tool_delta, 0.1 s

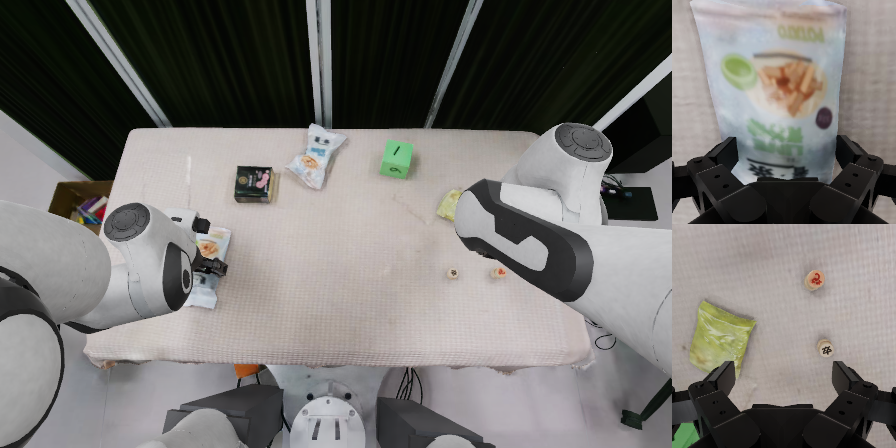R 313 712 252, 1 100 -1, -22 -1 -97, 85. L -315 837 197, 0 100 0, 99 0 -13, 85. Camera 853, 0 94 35, 100 0 0

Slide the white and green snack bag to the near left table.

R500500500500500500500 L476529495500499498499
